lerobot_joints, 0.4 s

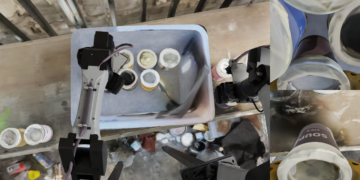R joints -29 92 69 -68 0 -15, 241 -341 113, -2 2 -100, -23 -97 -1, 67. L joints -20 133 119 -75 0 30, 426 54 80, 0 1 -100, -77 -64 -1, 66. Camera 219 11 885, 18 -5 -98, -29 -96 0
{"right_j1.pos": -29.1, "right_j2.pos": 92.5, "right_j3.pos": 68.6, "right_j4.pos": -67.8, "right_j5.pos": -0.2, "right_j6.pos": -15.2, "right_grip.pos": 71, "left_j1.pos": -20.5, "left_j2.pos": 133.3, "left_j3.pos": 118.8, "left_j4.pos": -75.5, "left_j5.pos": 0.0, "left_j6.pos": 29.7, "left_grip.pos": 71}

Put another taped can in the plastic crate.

{"right_j1.pos": -29.2, "right_j2.pos": 91.4, "right_j3.pos": 84.0, "right_j4.pos": -80.3, "right_j5.pos": -0.4, "right_j6.pos": -21.9, "right_grip.pos": 65, "left_j1.pos": -20.6, "left_j2.pos": 133.6, "left_j3.pos": 118.5, "left_j4.pos": -75.0, "left_j5.pos": 0.0, "left_j6.pos": 29.5, "left_grip.pos": 87}
